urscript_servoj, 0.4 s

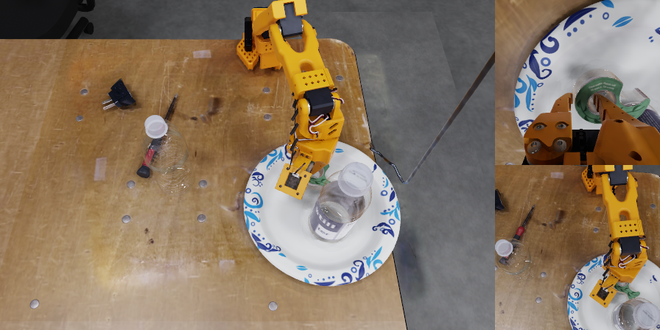R joints -14 37 -33 79 -130, 262 58 39, 11 3 -99, 48 87 8, 20. Camera 545 -36 601, -45 0 -89, 0 100 0
servoj([-0.2411, 0.6445, -0.5808, 1.3864, -2.2662])
rq_move(211)

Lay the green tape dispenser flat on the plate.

servoj([-0.2509, 0.6467, -0.5054, 1.3166, -2.2547])
rq_move(255)
